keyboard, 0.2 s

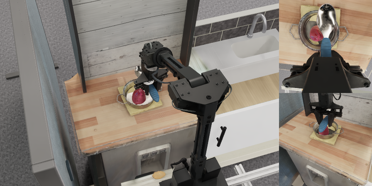R 33 805 607, 1 100 1, 90 -1 44, 23. Camera 897, 0 81 59, 100 0 0

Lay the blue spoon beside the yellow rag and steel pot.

> d18 r1 w6 e1 x15
